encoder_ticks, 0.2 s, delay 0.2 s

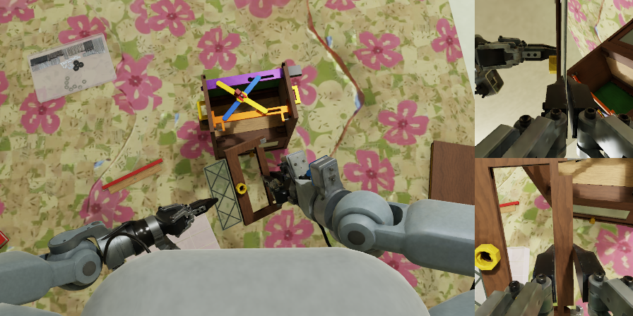R joints -24 27 -63 128 83 -11 36, 307 -64 250, 43 45 -78, 44 -86 -26, 17. L joints 41 -20 64 -109 89 23 -24, 250 52 276, 43 -86 -26, 42 45 -79, 3. Camera 97 6 1200, 26 0 -97, -2 -100 0
1770,2353,1336,3500,2997,1926,2458,17,2511,1817,2774,804,3064,2310,1780,3

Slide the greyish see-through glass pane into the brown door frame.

1770,2352,1336,3499,2997,1926,2457,0,2521,1805,2753,807,3070,2299,1788,0
